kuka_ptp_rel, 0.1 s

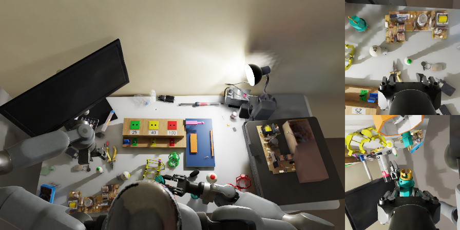R joints -74 24 -25 114 -132 -30 32, 216 -12 193, 23 97 4, -94 21 28, 34. L joints -45 -26 111 -117 23 -28 55, 337 284 107, -3 0 -100, -7 100 0, 56. Camera -20 -39 1305, 44 -3 -90, -2 -100 2

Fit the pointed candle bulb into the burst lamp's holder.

R: PTP_REL {A1 -0.09, A2 -0.02, A3 0.09, A4 0.01, A5 0.03, A6 0.02, A7 -0.02}
R: GRIP(0.0)
L: PTP_REL {A1 -0.50, A2 0.70, A3 0.18, A4 -0.73, A5 0.40, A6 -0.17, A7 0.39}
L: GRIP(54.6)
